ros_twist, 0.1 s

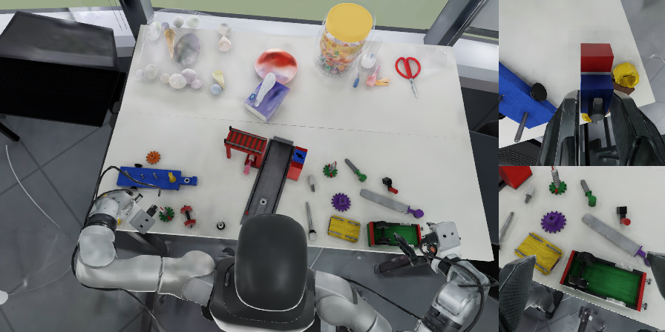R 166 -360 185, 73 31 -61, 38 -92 -1, 86. L 180 388 68, 13 23 -96, -86 51 0, 20. Camera -41 37 993, 39 2 -92, 9 -100 2

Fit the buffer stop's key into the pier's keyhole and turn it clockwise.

right_twist: {linear: {x: 0.000, y: 0.000, z: 0.000}, angular: {x: 0.00, y: 0.00, z: 0.00}}
right_gripper: {position: 0.086}
left_twist: {linear: {x: 0.130, y: -0.026, z: 0.141}, angular: {x: -0.17, y: -0.02, z: -0.05}}
left_gripper: {position: 0.006}
